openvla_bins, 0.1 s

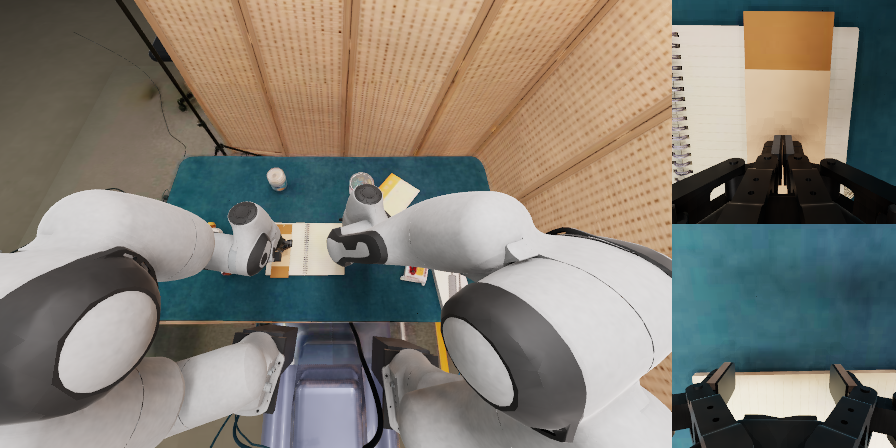R 46 57 843, -10 40 91, -2 91 -41, 70. L -210 93 832, 4 37 93, -100 3 3, 1. Camera 846, 0 -37 -93

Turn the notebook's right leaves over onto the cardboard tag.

130 129 130 130 134 128 210 128 128 129 128 126 129 1
